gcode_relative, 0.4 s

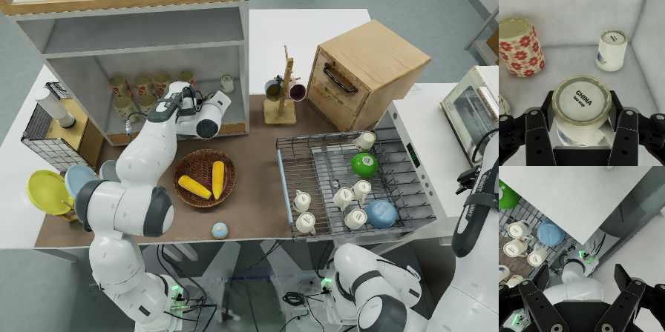R 137 -585 431, -1 0 -100, -73 -68 1, 88. L 736 138 218, 86 3 -51, 2 -100 -2, 55. Camera -89 18 1090, 49 -2 -87, -5 -100 0

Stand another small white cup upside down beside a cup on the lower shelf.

T1 G91 G1 X0.0 Y0.0 Z0.0 A0.0 B0.0 C0.0 S88.0
T2 G91 G1 X93.5 Y18.4 Z-17.1 A0.1 B0.0 C1.5 S14.4
